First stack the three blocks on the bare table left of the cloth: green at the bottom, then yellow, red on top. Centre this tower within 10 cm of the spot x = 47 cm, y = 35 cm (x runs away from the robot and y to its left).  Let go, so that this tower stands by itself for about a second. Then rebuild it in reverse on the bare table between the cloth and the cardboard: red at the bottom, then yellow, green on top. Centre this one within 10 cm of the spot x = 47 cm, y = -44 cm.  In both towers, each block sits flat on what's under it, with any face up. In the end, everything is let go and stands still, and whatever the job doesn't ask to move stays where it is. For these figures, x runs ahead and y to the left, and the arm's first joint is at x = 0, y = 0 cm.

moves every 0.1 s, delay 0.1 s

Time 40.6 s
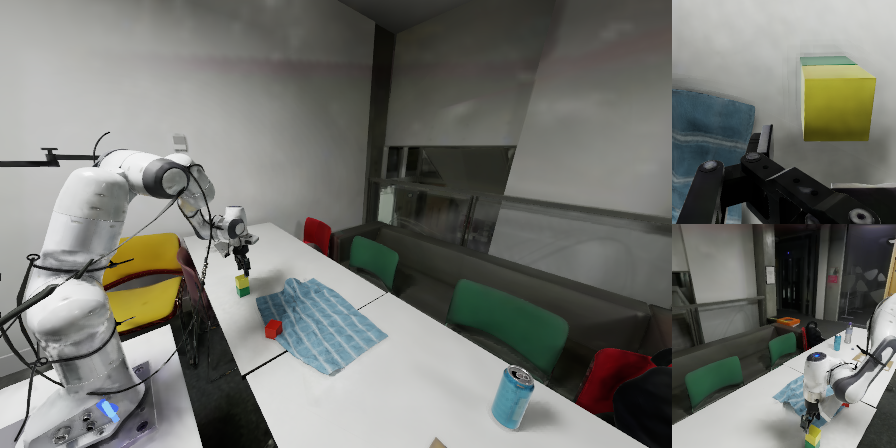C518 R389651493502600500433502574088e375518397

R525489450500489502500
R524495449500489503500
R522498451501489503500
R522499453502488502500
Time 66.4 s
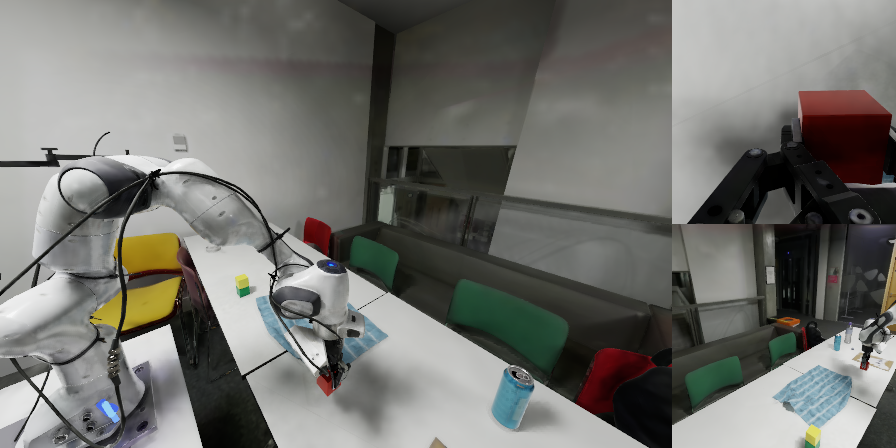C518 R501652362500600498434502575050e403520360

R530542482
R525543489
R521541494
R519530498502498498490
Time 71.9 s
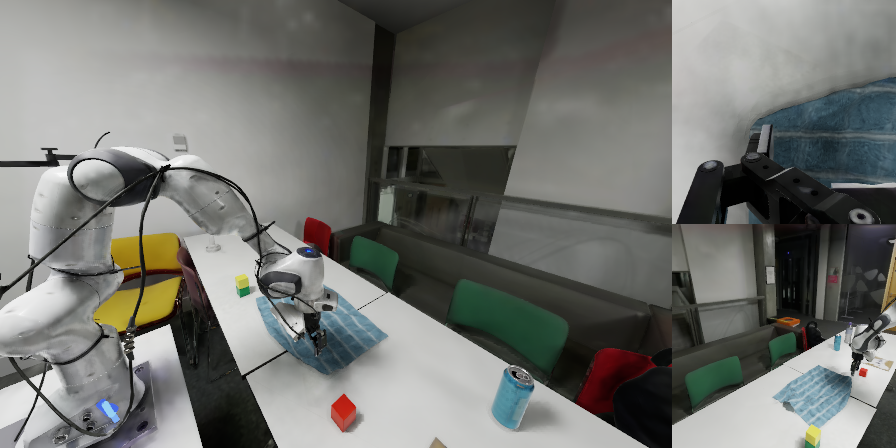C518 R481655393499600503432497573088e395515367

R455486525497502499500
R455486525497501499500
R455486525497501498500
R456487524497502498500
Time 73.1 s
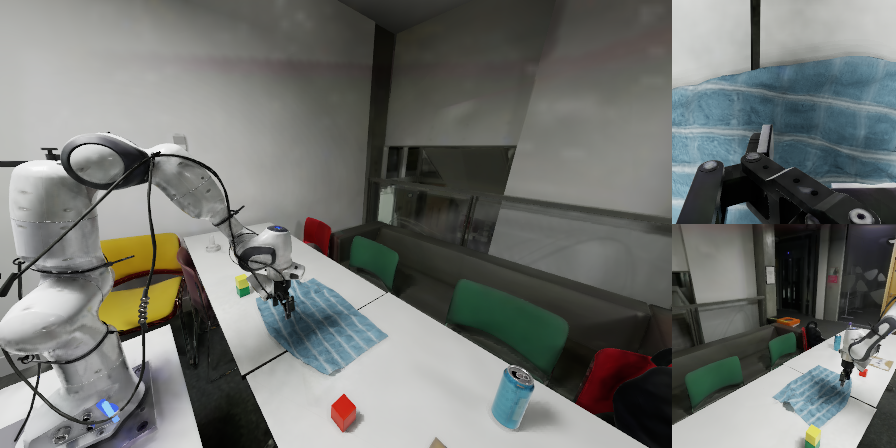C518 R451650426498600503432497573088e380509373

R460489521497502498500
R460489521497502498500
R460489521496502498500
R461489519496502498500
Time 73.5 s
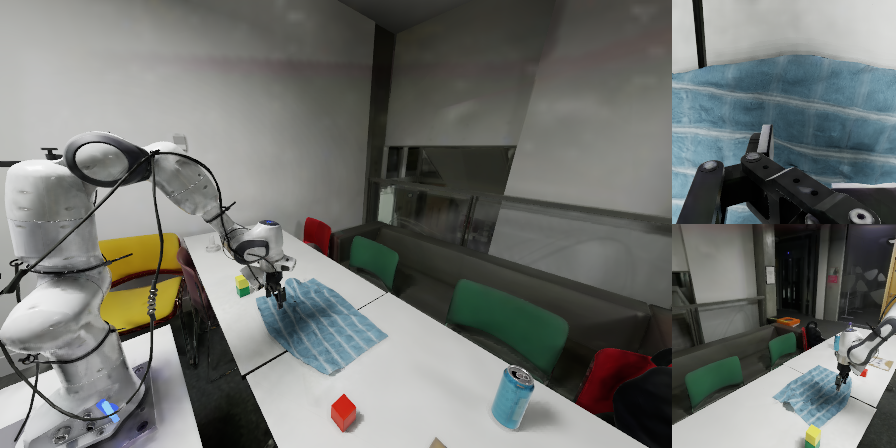C518 R441649437498600503432496573088e377509374

R461489519496502498500
R461489519496501499500
R462489518496501499500
R463489519496502499500
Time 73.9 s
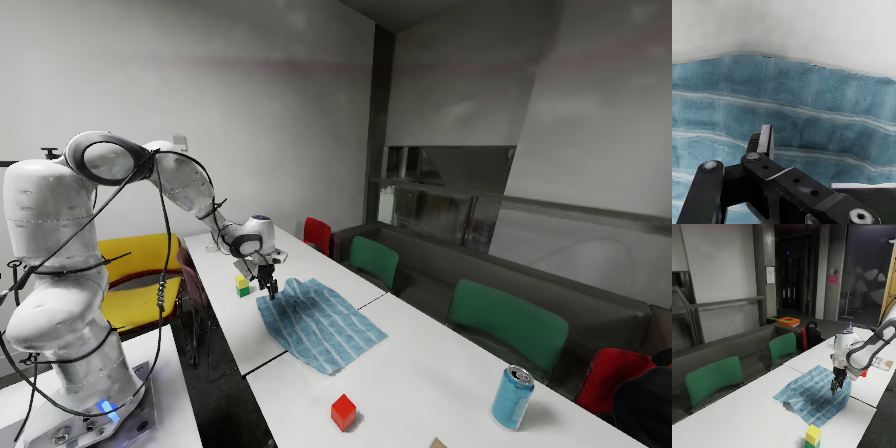C518 R431648447499600504432496573088e374508376

R464488521496502498500
R466488521495502498500
R466488522495502498500
R467489523495502498500
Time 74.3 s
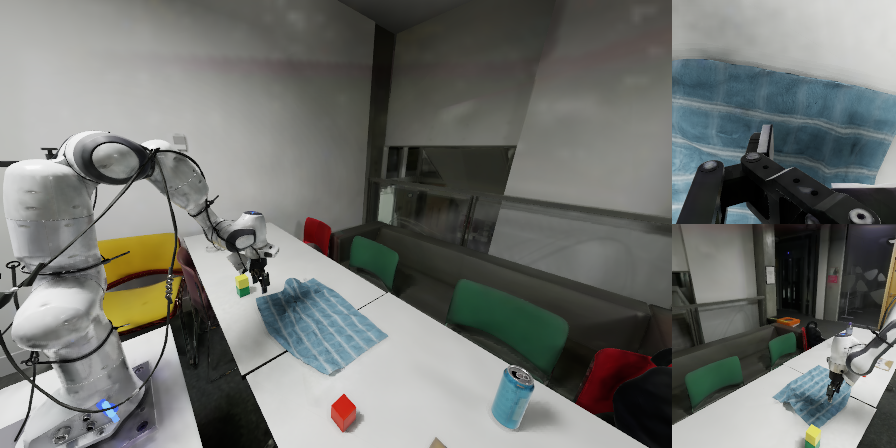C518 R420646457499600504432496573088e371508378

R469491523496502498500
R469492524496502499500
R469494525495502499500
R470495524495502499500
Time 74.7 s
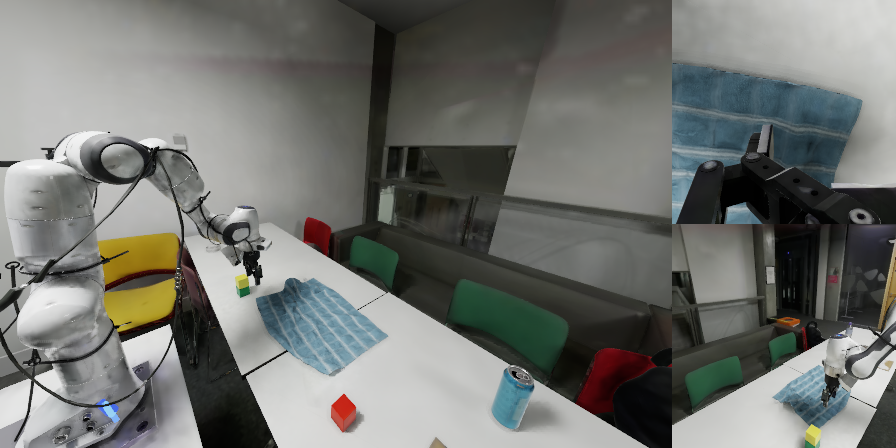C518 R410644467499600504432496573088e369508380

R471496525495502498500
R471496525495502498500
R471496526495502498500
R472497526496502498500
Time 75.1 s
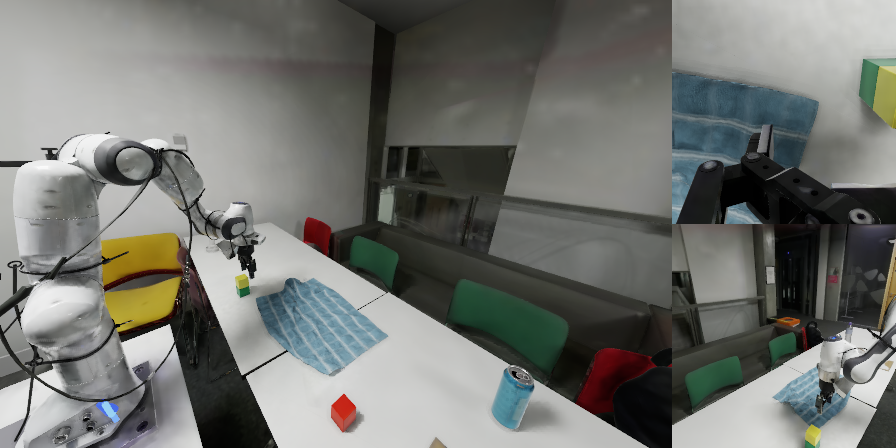C518 R400642477498600504432496573088e369510384

R481498517496502498500
R484499514495502498500
R487500511495502497500
R487500511495502497500
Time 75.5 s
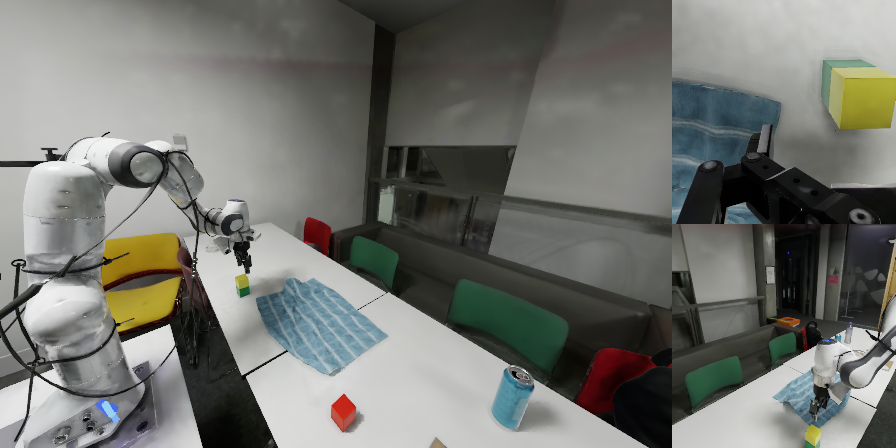C518 R393642485497600504432495573088e370511387

R489500507496501497500
R491503505496501497500
R494504502496502497500
R495505501495502497500
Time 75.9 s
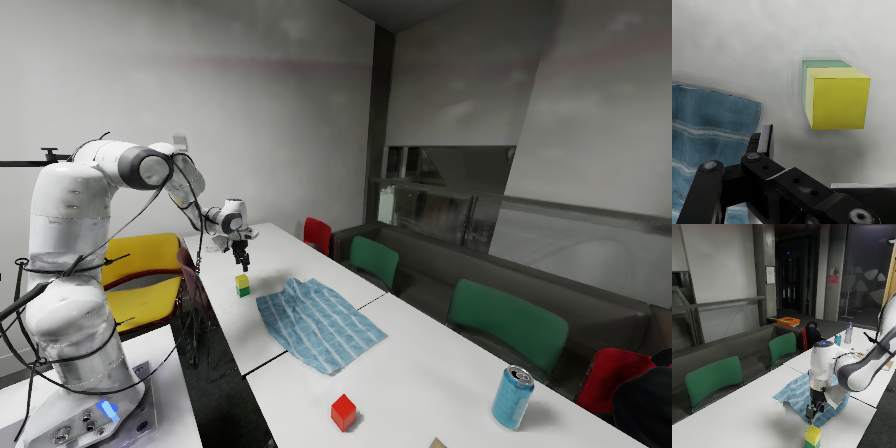C518 R389642490497600504432495573088e370513390

R496505500496502497500
R496505500496501496500
R497504499496501496500
R496504500496502496500
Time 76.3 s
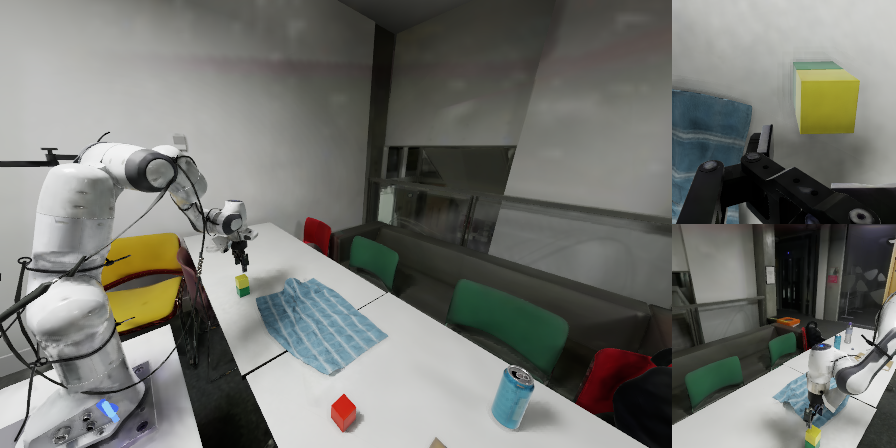C518 R387644492497600503432495573088e371514393

R497503499496502496500
R500502497496502496500
R502500495496501496500
R503499494497501496500
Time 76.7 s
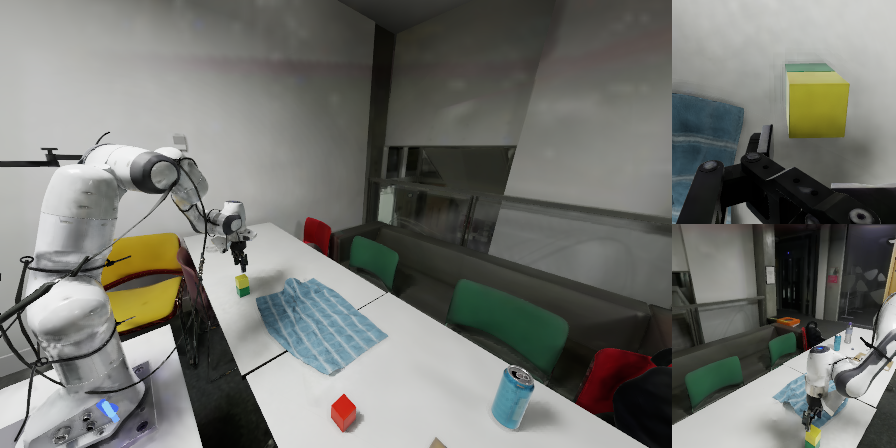C518 R385646494497600503432496573088e371515394

R504498493497501496500
R503498492497502496500
R503498492497502497500
R502498494497501498500
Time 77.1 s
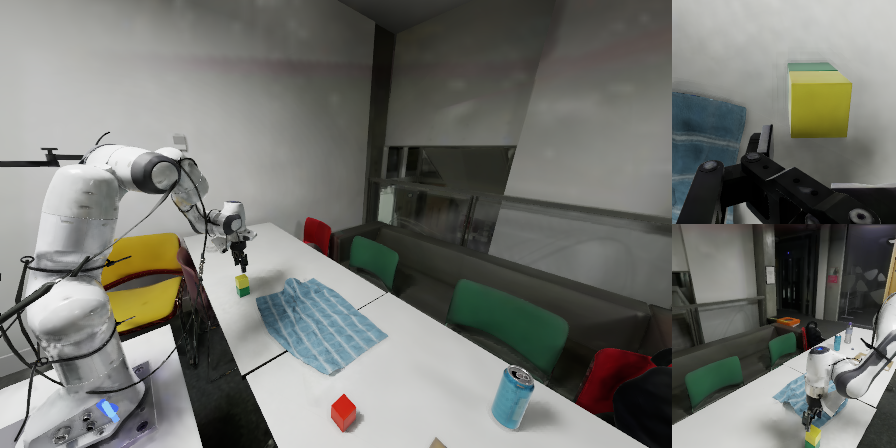C518 R385646493498600502432498574088e372516395

R502497496
R502497497
R501497498
R501498498
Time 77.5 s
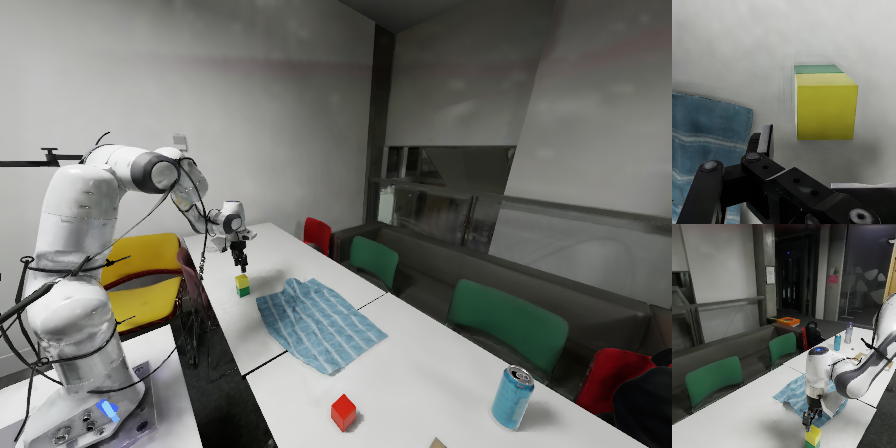C518 R386646492500600500433500574088e371516395

R500498499
hold
hold
hold
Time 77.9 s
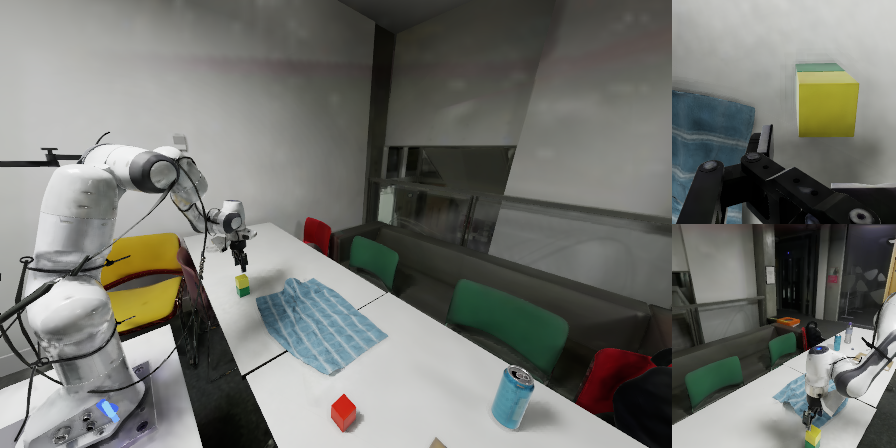C518 R386645492500600499433500574088e371516395

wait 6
R499514499
R499525498
R499532499
R499534503
R500527506
R500524507
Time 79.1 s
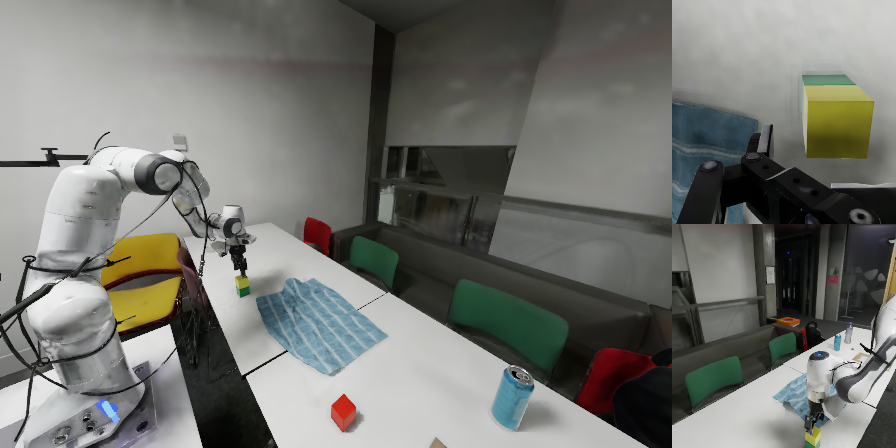C518 R385652490500600498433502574088e372517397

R501520508503501500500
R501518508503501500500
R501517508
R501517507
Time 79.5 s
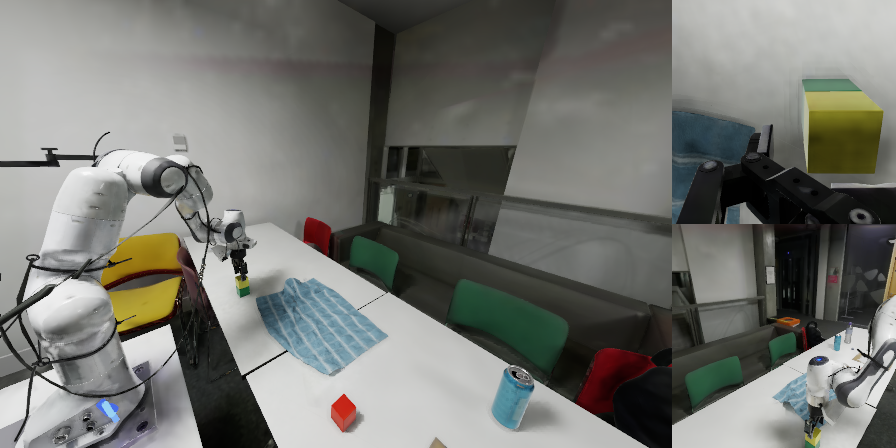C518 R385656490499600498433501574088e373519399

R500516507
R500516507
R500515507
R501512507
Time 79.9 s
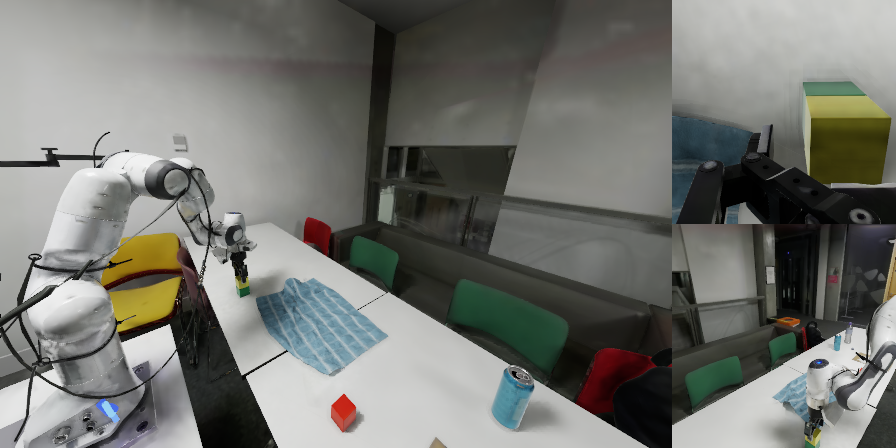C518 R385659490499600498433501574088e374520401

R501509507
R501507507
R501506508
R501506508
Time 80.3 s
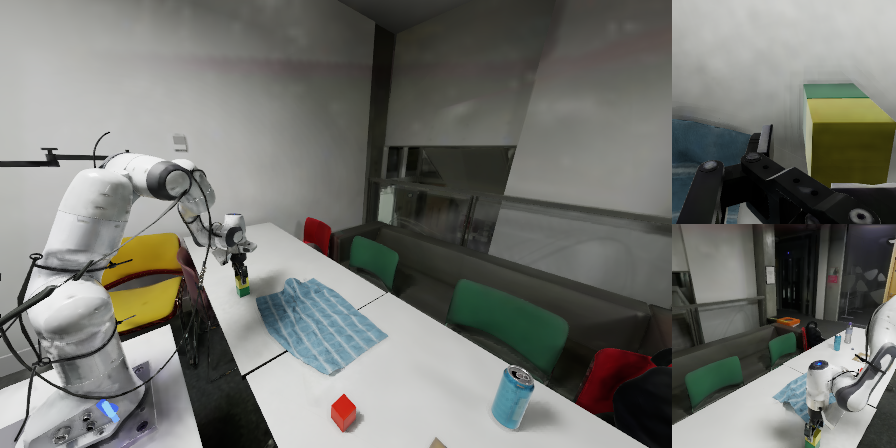C518 R385660490499600498433501574088e375521401

R500505506
R500504505
R500502504
R501500503
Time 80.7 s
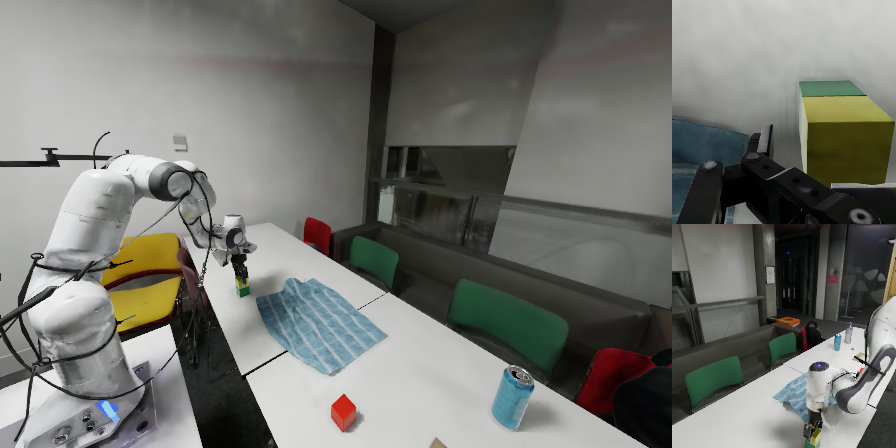C518 R385662491500600500433500574088e375522402

R501499502
R501499502
hold
hold
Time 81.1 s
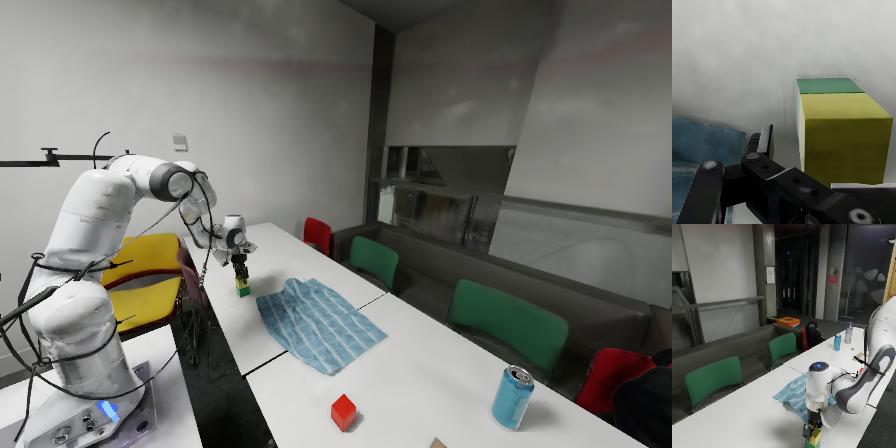C518 R386662492500600500433499574088e375522402

hold
hold
R500500499499500500460
R500499499499500500460
R500499499499500500460
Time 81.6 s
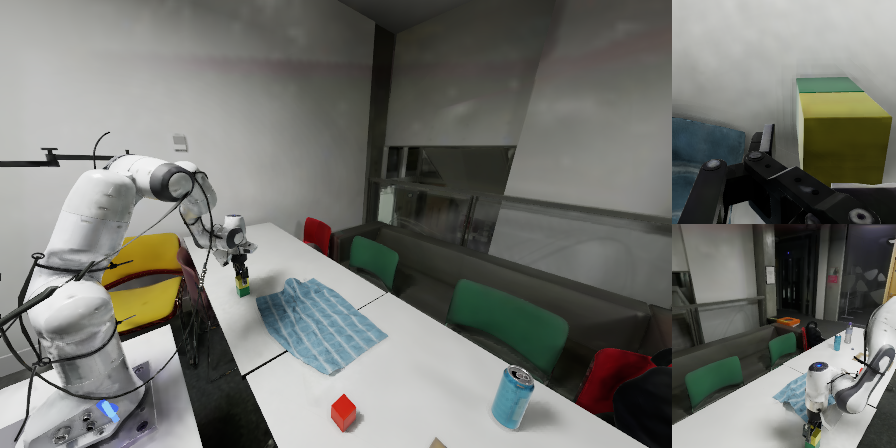C518 R386662492500600500433499574080e375522402

R500499499499500500460
R500499498499500500460
R500499498499500500460
R500499499500500500460
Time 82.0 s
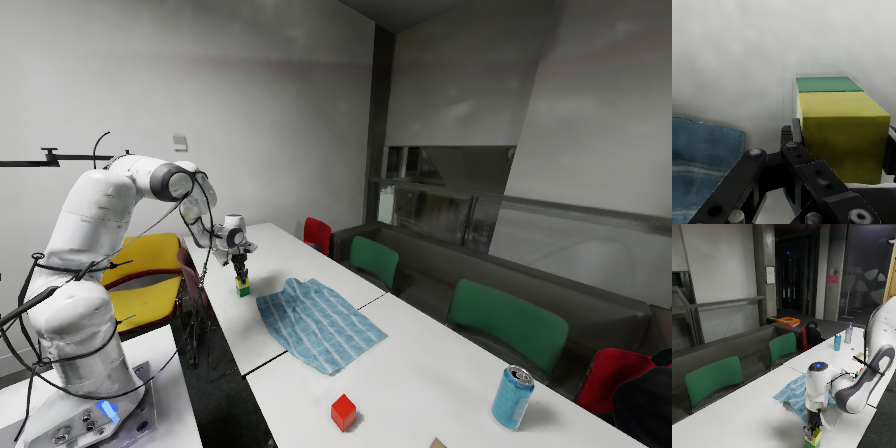C518 R386662492500600500433500574050e375522403

R500499499500500500460
R500485498500500500460
R500471498
R506461492
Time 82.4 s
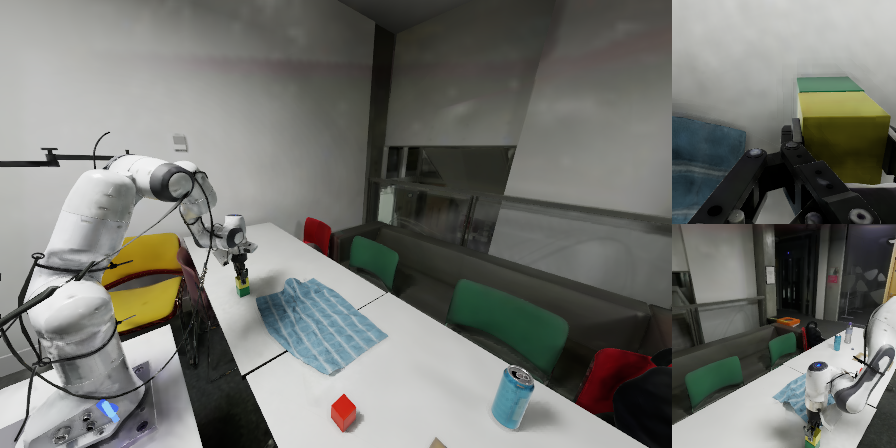C518 R386661492500600500433500574050e375521402

R510454485
R517461473
R523470463
R525480456
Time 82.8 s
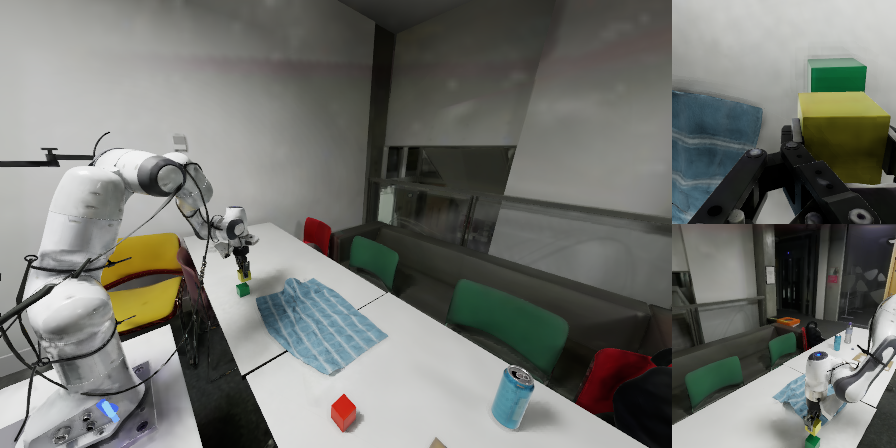C518 R391651491502600500434501575050e373517397

R525489453
R524493452
R523495455
R524495456
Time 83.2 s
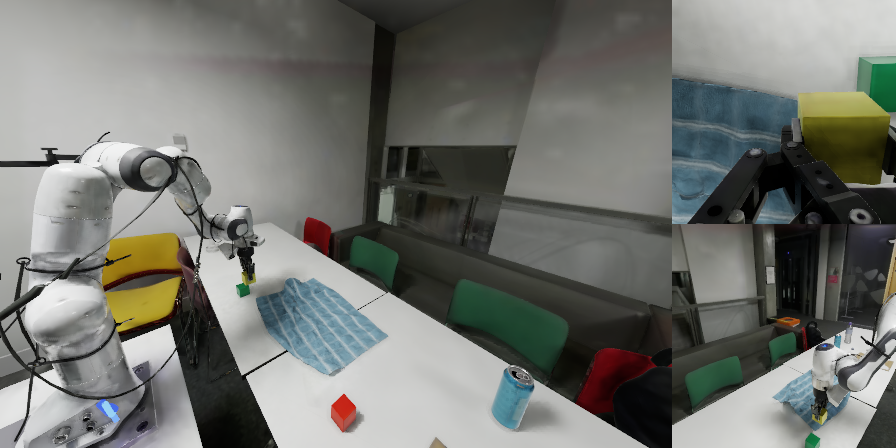C518 R400648479501600498434502575050e373513390

R526495457503499501490
R526495458503499500490
R527496458504499500490
R527496459504498500490
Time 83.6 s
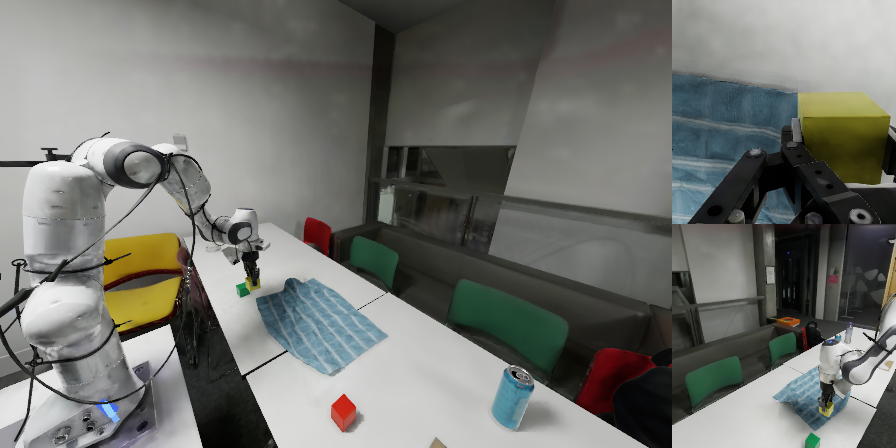C518 R410648468500600497434503575050e373511385

R526496460504498501490
R527496459504498501490
R528496459504499500490
R527497460504499500490
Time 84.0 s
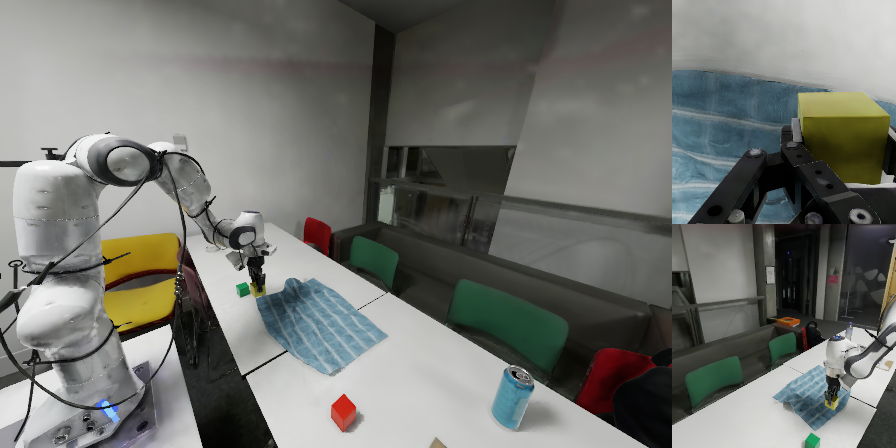C518 R419648457500600497434502575050e373509381

R527497460504499500490
R527497460504498500490
R526497461504498500490
R527497461503498500490
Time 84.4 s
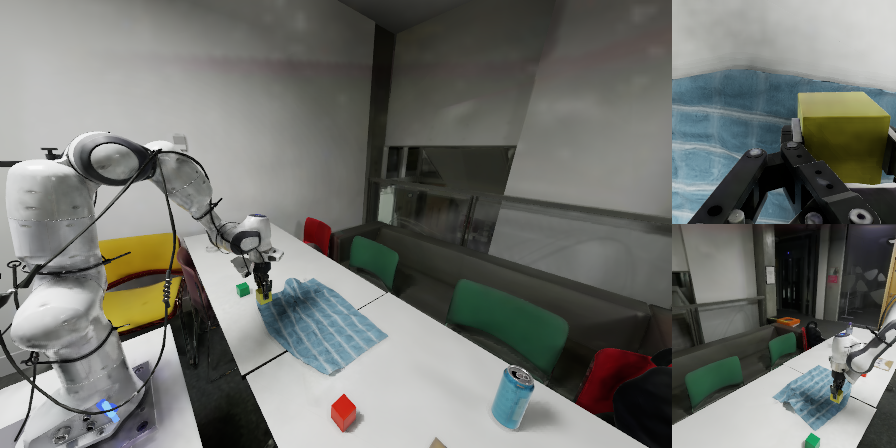C518 R429649446500600497434502575050e374509377

R527497461503499499490
R526497463504499499490
R526497462504498499490
R527497462504498499490
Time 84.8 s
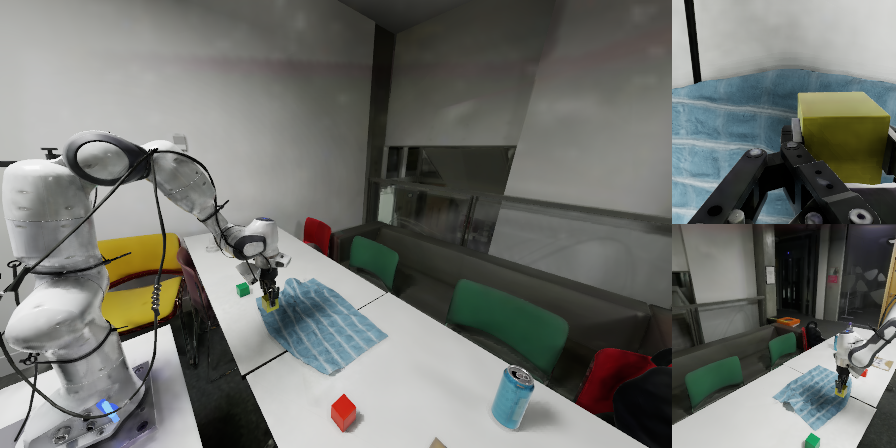C518 R437649437499600497434502575050e375508375

R526497463504498499490
R527497463504499499490
R527498463504499500490
R527498464504499499490
